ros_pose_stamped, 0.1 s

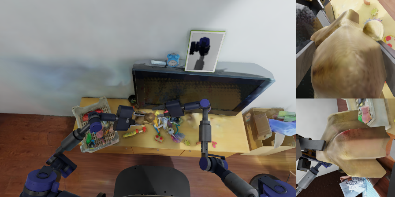R 522 -7 360, -8 93 -36, -9 -37 -93, 90. L 468 95 357, 18 -81 -55, -74 26 -62, 58. Camera 56 34 1436, 47 2 -88, 4 -100 0
right_pose: {position: {x: 0.5217, y: -0.0069, z: 0.3596}, orientation: {x: -0.825, y: 0.017, z: 0.059, w: 0.562}}
right_gripper: {position: 0.0900}
left_pose: {position: {x: 0.4676, y: 0.0949, z: 0.3573}, orientation: {x: 0.400, y: -0.785, z: 0.458, w: 0.120}}
left_gripper: {position: 0.0580}

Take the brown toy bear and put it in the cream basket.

right_pose: {position: {x: 0.5174, y: -0.0028, z: 0.3568}, orientation: {x: -0.824, y: 0.016, z: 0.064, w: 0.562}}
left_pose: {position: {x: 0.4683, y: 0.0965, z: 0.3550}, orientation: {x: 0.402, y: -0.784, z: 0.457, w: 0.117}}
left_gripper: {position: 0.0513}
